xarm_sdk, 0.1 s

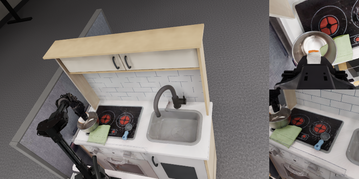R 274 193 158, -2 1 -100, -32 -95 0, 26. Camera -185 -508 952, 57 42 -70, 28 -91 -31
arm.set_servo_cartesian([274.3, 192.6, 157.9, -179.8, 1.5, -18.4])
arm.set_gripper_position(431)

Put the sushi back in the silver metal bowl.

arm.set_servo_cartesian([276.1, 195.9, 159.1, -179.8, 1.1, -18.2])
arm.set_gripper_position(0)
